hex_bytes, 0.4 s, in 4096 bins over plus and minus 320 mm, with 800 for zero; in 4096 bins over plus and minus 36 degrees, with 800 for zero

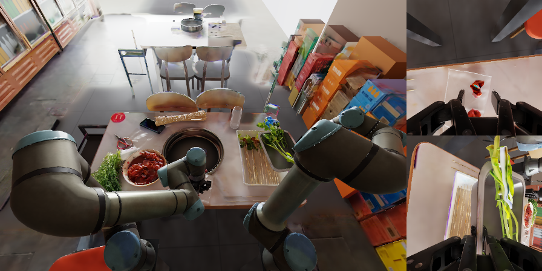R 488 791 581, -67 74 -10, -73 -68 -11, 11. L -15 922 415, 0 100 0, -100 0 10, 50. Camera 1036, 2 76 65, 100 -2 0

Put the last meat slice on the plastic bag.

800800800800800800FFF6ED83D7118077FC655533
